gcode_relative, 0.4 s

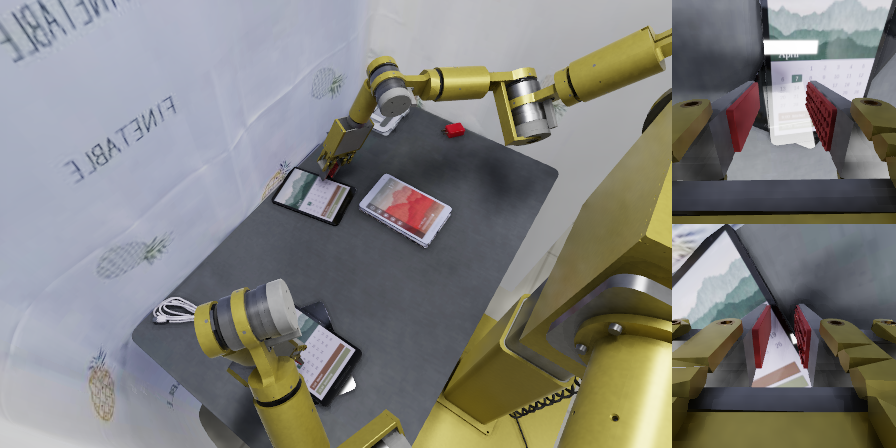R 620 -126 24, 29 17 -94, -34 -90 -27, 20. L 372 338 67, -7 -17 -98, 0 -99 17, 38. Camera 187 444 876, 32 -44 -84, -82 -58 0

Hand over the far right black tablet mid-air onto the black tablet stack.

T1 G91 G1 X-7.0 Y14.5 Z-0.5 A0.0 B0.0 C0.0 S19.4
T2 G91 G1 X0.0 Y0.0 Z0.0 A0.0 B0.0 C0.0 S39.6
